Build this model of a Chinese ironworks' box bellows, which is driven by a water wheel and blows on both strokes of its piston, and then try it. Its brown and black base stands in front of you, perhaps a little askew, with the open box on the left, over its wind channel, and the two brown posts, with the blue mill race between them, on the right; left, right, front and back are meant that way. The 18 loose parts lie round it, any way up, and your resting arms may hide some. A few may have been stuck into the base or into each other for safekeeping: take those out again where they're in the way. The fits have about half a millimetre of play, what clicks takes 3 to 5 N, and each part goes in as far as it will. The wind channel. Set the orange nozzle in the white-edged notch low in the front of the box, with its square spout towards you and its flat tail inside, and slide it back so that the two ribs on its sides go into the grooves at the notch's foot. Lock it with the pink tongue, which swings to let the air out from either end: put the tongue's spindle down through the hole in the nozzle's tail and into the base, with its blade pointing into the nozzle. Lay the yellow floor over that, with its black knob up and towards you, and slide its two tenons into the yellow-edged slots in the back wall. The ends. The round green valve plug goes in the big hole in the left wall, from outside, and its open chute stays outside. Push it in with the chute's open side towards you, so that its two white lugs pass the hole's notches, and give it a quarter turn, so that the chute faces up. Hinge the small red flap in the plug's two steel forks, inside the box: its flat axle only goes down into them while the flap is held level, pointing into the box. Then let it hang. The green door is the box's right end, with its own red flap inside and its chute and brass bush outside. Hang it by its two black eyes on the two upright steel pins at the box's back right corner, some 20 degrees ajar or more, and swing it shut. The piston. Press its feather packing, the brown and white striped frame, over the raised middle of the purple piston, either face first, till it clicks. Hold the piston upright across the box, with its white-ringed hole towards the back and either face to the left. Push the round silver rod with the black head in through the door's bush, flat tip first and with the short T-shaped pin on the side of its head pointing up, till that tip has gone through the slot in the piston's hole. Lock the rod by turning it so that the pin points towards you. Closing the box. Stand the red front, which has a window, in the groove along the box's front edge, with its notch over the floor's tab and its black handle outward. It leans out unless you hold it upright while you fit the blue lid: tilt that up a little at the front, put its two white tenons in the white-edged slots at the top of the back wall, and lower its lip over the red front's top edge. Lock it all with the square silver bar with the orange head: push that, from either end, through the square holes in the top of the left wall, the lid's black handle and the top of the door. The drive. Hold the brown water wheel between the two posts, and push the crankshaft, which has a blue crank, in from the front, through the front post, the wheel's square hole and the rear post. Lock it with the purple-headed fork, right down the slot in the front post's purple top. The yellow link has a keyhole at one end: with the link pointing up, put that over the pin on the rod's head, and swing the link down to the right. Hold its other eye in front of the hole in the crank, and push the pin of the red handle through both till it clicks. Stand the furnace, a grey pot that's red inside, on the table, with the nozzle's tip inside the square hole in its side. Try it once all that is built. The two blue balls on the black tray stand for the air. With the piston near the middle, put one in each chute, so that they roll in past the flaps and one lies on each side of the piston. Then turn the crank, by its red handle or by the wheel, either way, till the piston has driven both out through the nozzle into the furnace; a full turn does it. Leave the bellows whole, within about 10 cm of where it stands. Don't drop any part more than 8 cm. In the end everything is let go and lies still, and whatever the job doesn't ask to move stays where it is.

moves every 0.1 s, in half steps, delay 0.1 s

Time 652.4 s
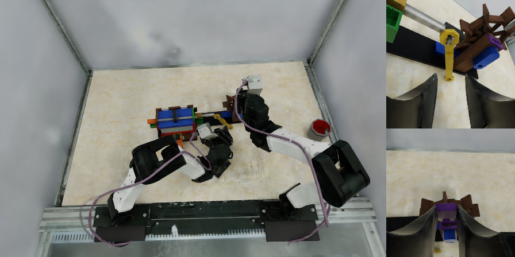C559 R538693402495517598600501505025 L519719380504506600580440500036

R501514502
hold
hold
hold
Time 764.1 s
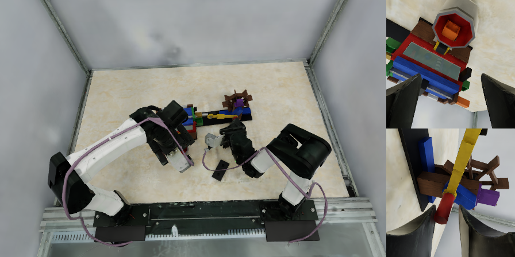C559 R533721387479529593507405531031 L472700355520597515418525448080

R488448503491520569500
R490444507492522575500
R495440509492524580500
R496438511492524584500
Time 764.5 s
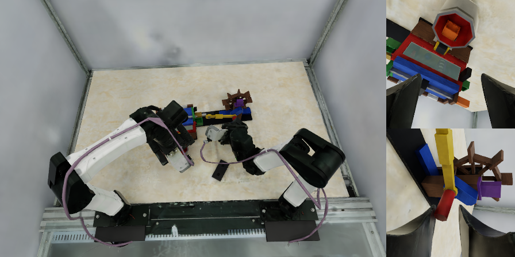C559 R532719386478531593533413537031 L472700355520597515418525448080

R502440513494524579500
R504442513494524574500
R503446516500520555500
R503448516505516538500
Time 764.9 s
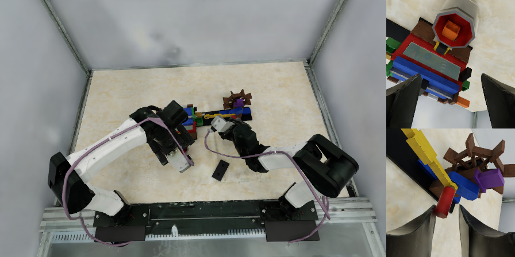C559 R533717386476531592560431539031 L472700355520597515418525448080

R502452517509512522500
R502454517510510515500
R502454517511510513500
R502452517511508513500
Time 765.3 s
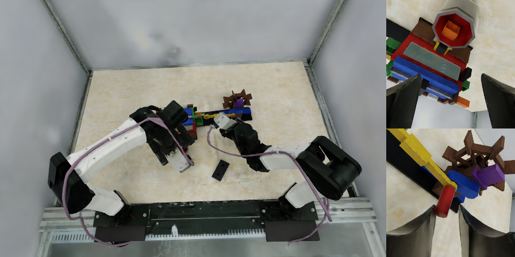C559 R533716386477531592565434539031 L472700355520597515418525448080

R503456516510508511500
R504462513511508508500
R504466513512506505500
R506468513511506504500
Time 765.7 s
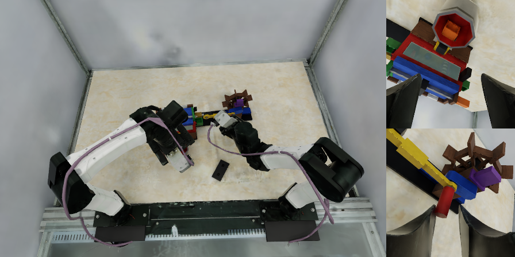C559 R532715386476531592567437538031 L472700355520597515418525448080

R506470513511506504500
R506472513511506504500
R506476513510506502500
R507484510507506501500
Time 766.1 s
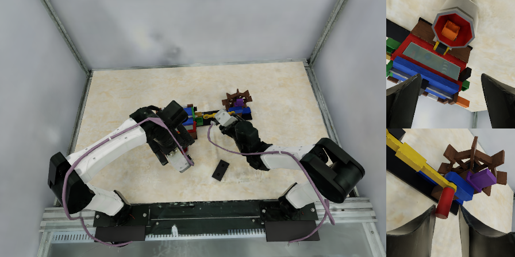C559 R531711387476527593569437536031 L472700355520597515418525448080

R509498505
R507506501
R505518496495500494500
R497538486489494492500
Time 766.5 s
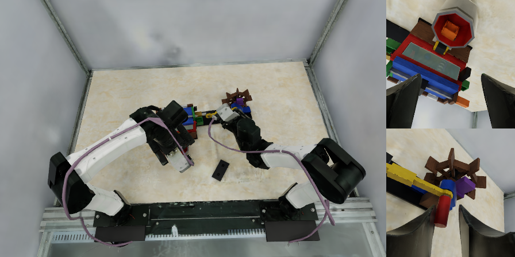C559 R534705390482518597573437526031 L472700355520597515418525448080

R490548480484490490500
R500500500500500500500
hold
hold
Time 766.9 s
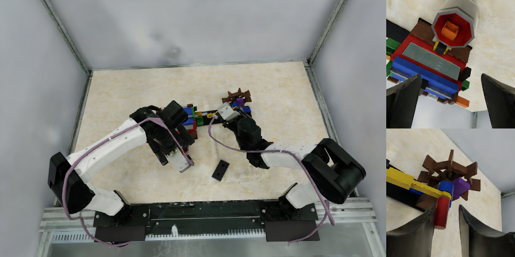C559 R534705390482518597573437526031 L472700355520597515418525448080

hold
hold
hold
hold
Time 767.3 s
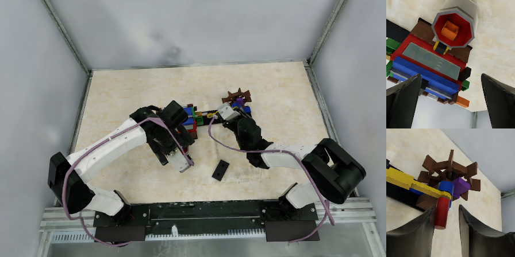C559 R534705390482518597573437526031 L472700355520597515418525448080

hold
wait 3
R501506497
R505510496
R506516495
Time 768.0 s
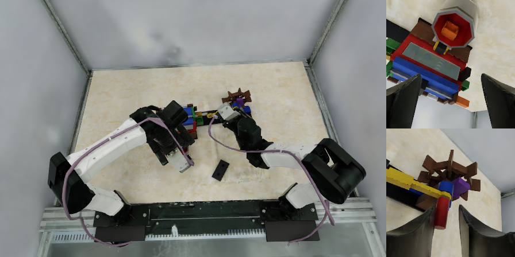C559 R534704391482518597573437525031 L472700355520597515418525448080

R509522491
R513530491493498504500
R515534490487498509500
R515536490477496518500
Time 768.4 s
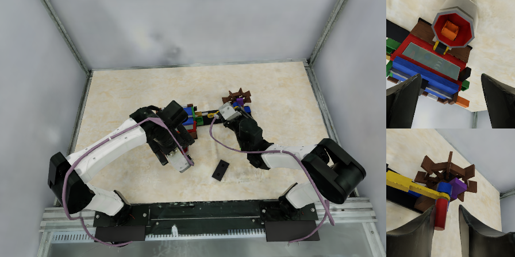C559 R535704391482515597575438524031 L472700355520597515418525448080

R513538489470494526500
R512540488468496536500
R507544488468498540500
R503544488469500546500
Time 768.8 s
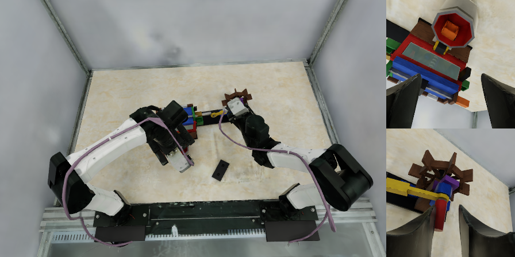C559 R539702392482517597585453524031 L472700355520597515418525448080

R503544488468500549500
R505544487470502553500
R505544487470502553500
R501544484471502554500
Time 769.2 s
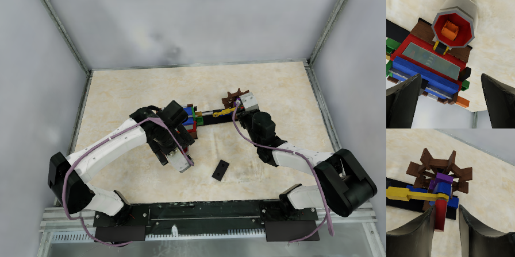C559 R543702393483518597595476521031 L472700355520597515418525448080

R497546481472500556500
R495546480473500558500
R492548479473498558500
R489550478474498557500
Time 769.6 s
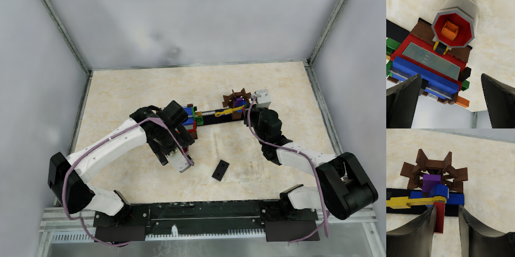C559 R546703394486520597599502514031 L472700355520597515418525448080

R489548477475496559500
R487546478476496561500
R484540481479498562500
R480534483482498562500
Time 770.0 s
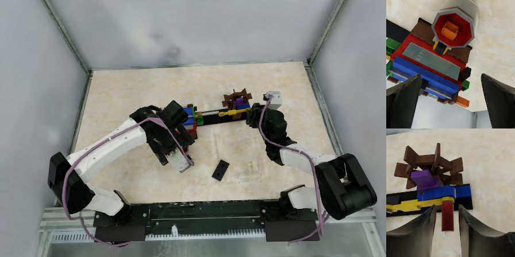C559 R550707393487523597596528507031 L472700355520597515418525448080

R478536482482498562500
R479540484481498561500
R479544484480496559500
R479544484480496554500
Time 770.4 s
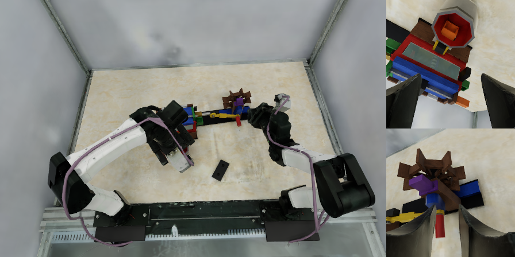C559 R551708393487522597585552500031 L472700355520597515418525448080

R478542482481496552500
R476540483482494549500
R476540483483494546500
R478540482483494542500
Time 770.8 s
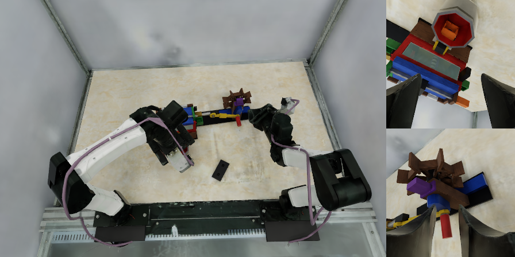C559 R551710394486523596572569494031 L472700355520597515418525448080

R477540480485494538500
R477538480486494536500
R478540482486494536500
R478538482485494534500
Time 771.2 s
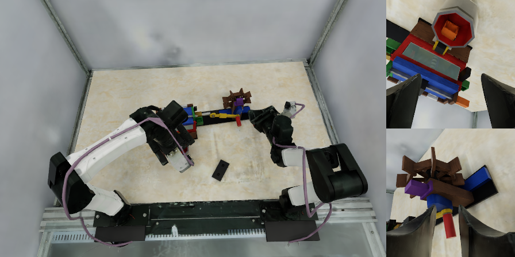C559 R551712393486523596561579490031 L472700355520597515418525448080

R478536482486492531500
R475534481486492527500
R475536481487492524500
R474536479487490520500
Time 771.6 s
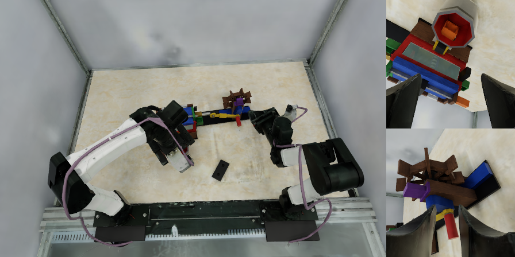C559 R551714394486523596551585487031 L472700355520597515418525448080

R476538478488490517500
R476534478488490512500
R476530478489488510500
R476528478490488507500
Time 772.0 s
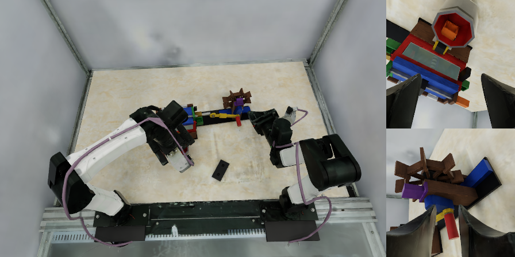C559 R551715394486523596547587487031 L472700355520597515418525448080

R476530478490488507500
R476530478489488505500
R480530481489488505500
R485516487493492504500
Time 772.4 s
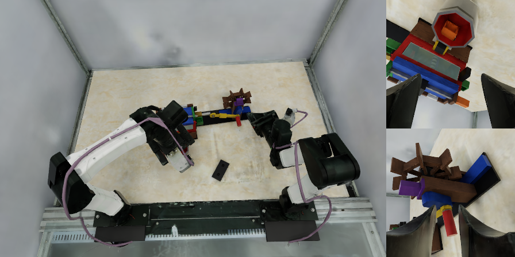C559 R550717392483525595546588485031 L472700355520597515418525448080

R490510494496494502500
R496506495
R499504498
R500502500
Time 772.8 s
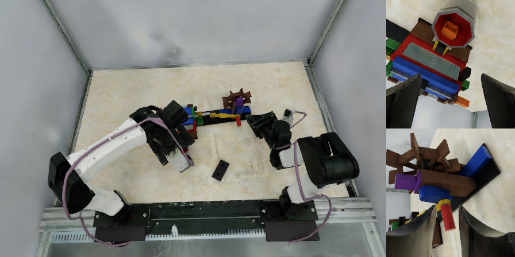C559 R549718391480526594545588485031 L472700355520597515418525448080

hold
hold
R506496486 L491496500497486495500
R511492472 L484490499497470488500
R515484466496502495500 L470484499494446478500
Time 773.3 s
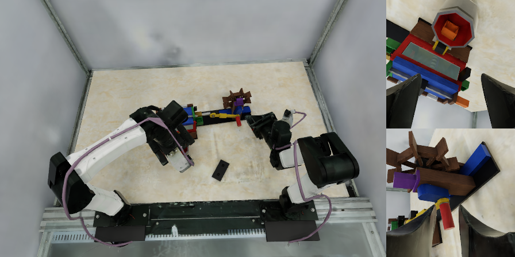C559 R549719389480527594545588484031 L472700355520597515420525445080

R516472470493502495500 L461476497492428470500
R515470477486500489500 L454474493491416464500
R520484477477500485500 L458476492490410461500
R523492482469502482540 L465482488486408458500
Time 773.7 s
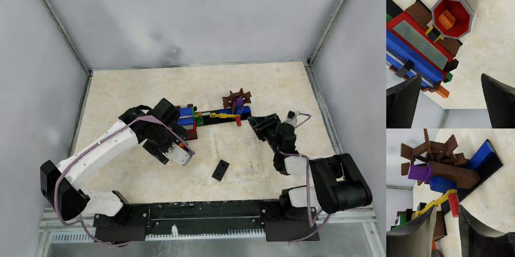C559 R550712385480528594546587484031 L466696355526594522447532422080

R524492486464502480540 L468484489485408456500
R526490485460502477537 L473484486483408452500
R531490485456502475511 L477484485483408451500
R533484486453504472507 L481482485483410448500
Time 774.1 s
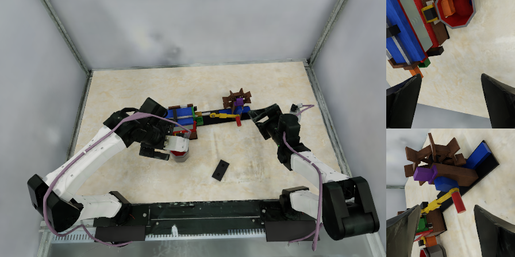C559 R552706385483542589553580472079 L459692352533590530497533406080

R536480487449504469500 L487480486483410446500
R539470492446504466500 L491480487482412444500
R545470496442506464500 L494478487482414444500
R547472500442506464500 L499480489483416442500
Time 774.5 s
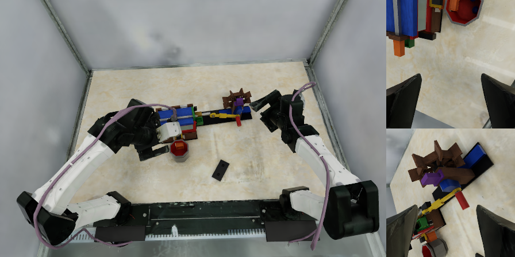C559 R554696388487557581561569461079 L456690349538585537537523410080

R547470500443506466500 L500478491483418442500
R541480493455506471500 L505482496485436452500
R537488489464504477500 L510484502490452462500
R532500480473504482500 L512490507493468472500
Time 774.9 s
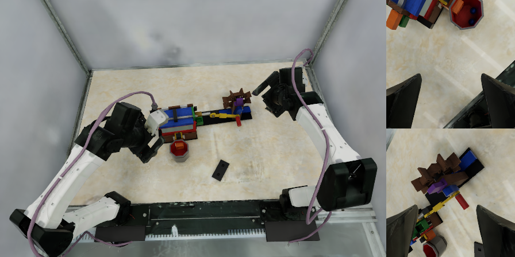C559 R556690393494572569567554449079 L454687347541580545568506427080

R530498483480504486500 L511494508496476478500
R527492491488504488500 L510494511500482482500
R526490494492504488500 L508494512502486486500
R524490495495504489500 L508492512503490488500
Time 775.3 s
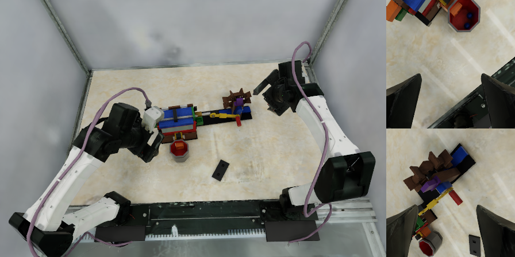C559 R557690392496577564568549446079 L455687346542579546574500433080

R522490496495504489500 L507494514504492489500
R522490496496504491500 L507494514505494491500
R521492497497504490500 L507494514505494491500
R521492497498504492500 L506494513505496493500
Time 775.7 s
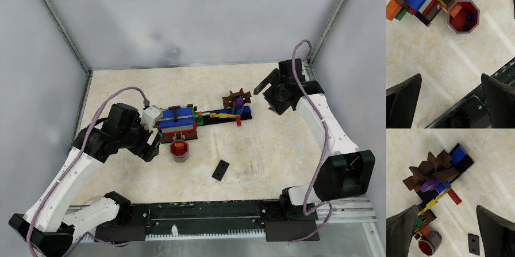C559 R557689392496578563569548445079 L455687346542578547576498435080

R521492497498504492500 L504496509505498496500
R521492497498504492500 L503498505
R519494497498504492500
R513496498499504494500
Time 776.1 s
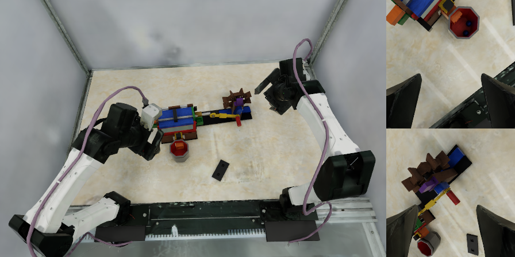C559 R559688392499578563569546444079 L456686348544576549576497436080

R507500496
hold
hold
hold
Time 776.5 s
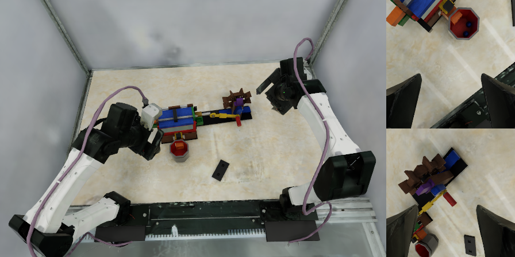C559 R560688391501578562569544443079 L456686348544575549576497436080

hold
hold
hold
hold
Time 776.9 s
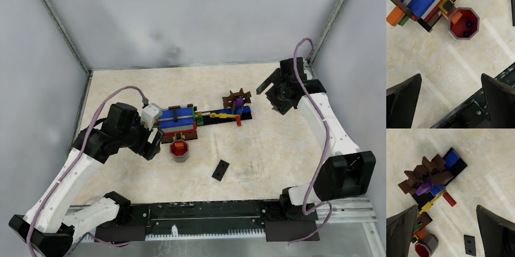C559 R560688391501578562569544443079 L456686348544575549576497436080

hold
hold
hold
hold
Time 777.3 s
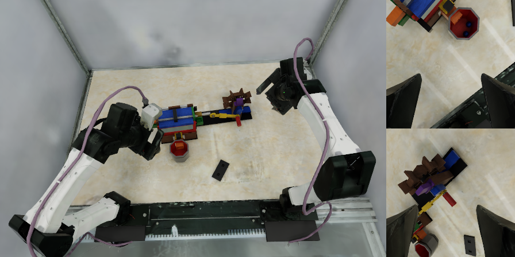C559 R560688391501578562569544443079 L456686348544575549576497436080

hold
hold
hold
hold
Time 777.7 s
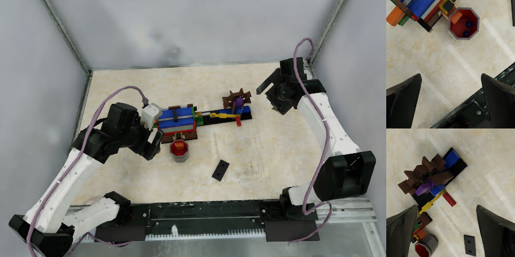C559 R560688391501578562569544443079 L456686348544575549576497436080

done
